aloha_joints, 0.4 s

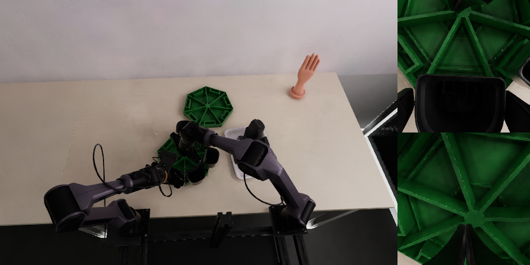R joints 55 134 -103 8 55 94, 274 111 54, 5 20 -98, -70 -69 -18, 0. L joints -55 69 -24 25 31 -46, 170 158 82, 37 -17 -91, -43 -90 0, 90. Camera -178 41 1010, 50 0 -86, -1 -100 -1
[-0.964, 1.202, -0.422, 0.432, 0.544, -0.802, 0.90, 0.965, 2.344, -1.805, 0.144, 0.963, 1.645, 0.00]

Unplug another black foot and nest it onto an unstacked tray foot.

[-0.962, 1.217, -0.422, 0.437, 0.527, -0.809, 0.84, 0.967, 2.384, -1.763, 0.163, 0.886, 1.609, 0.00]
